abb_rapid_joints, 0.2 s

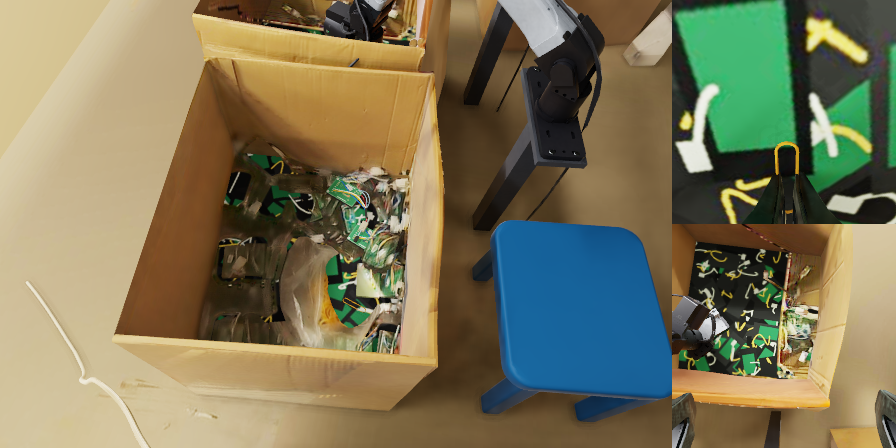R joints -13 77 98 -84 -7 -11, 275 -252 729, 46 2 -89, 0 -100 -2, 98. L joints -33 151 81 -20 -1 19, 324 5 214, -1 3 -100, -79 -61 -1, 8. Camera 335 753 1014, 3 -45 -89, -100 -8 0
T_ROB_R: MoveAbsJ [-12.9,77.1,98.0,-84.1,-6.9,-11.2], vmax, fine, tool0;
T_ROB_R: g_MoveTo 98.2;
T_ROB_L: MoveAbsJ [-33.0,151.5,80.6,-20.2,-1.0,19.5], vmax, fine, tool0;
T_ROB_L: g_MoveTo 8.5;

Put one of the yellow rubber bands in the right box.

T_ROB_L: MoveAbsJ [-34.0,152.8,81.9,-20.0,-0.1,19.3], vmax, fine, tool0;
T_ROB_L: g_MoveTo 3.5;
